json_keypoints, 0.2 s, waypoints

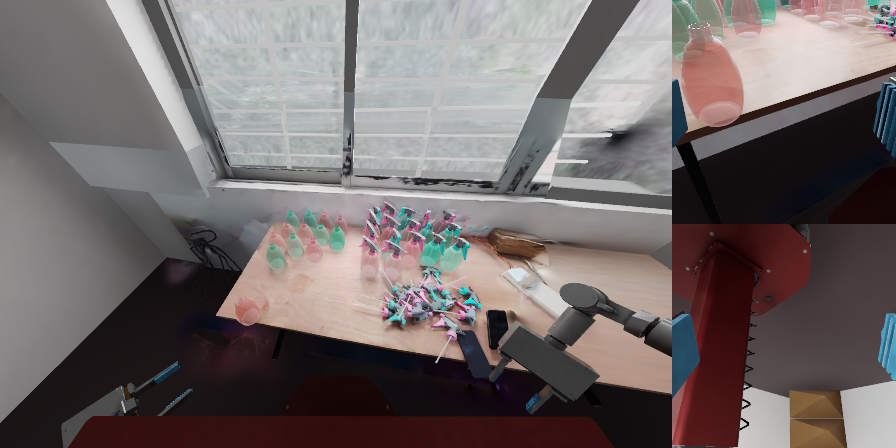R 145 -463 104, -42 43 -80, -72 -70 0, 74. L 152 395 166, 76 -61 -24, -63 -78 -1, 74. Base. Head 0 41. Camera 58 1 768, 75 0 -66, 0 -100 0
{"right": {"points": [195.0, -514.4, 200.4, 178.6, -430.4, 104.0, 111.0, -495.8, 104.4]}, "left": {"points": [61.7, 468.1, 195.7, 122.8, 358.6, 166.0, 181.9, 431.7, 166.7]}, "base": [0.0, 0.0, 0.000], "head": [0.000, 0.717]}

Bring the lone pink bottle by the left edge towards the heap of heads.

{"right": {"points": [194.7, -514.1, 200.6, 178.6, -430.3, 104.1, 111.2, -495.8, 104.2]}, "left": {"points": [61.8, 468.0, 195.0, 123.7, 358.9, 165.5, 182.3, 432.3, 166.7]}, "base": [19.6, -1.6, 0.010]}
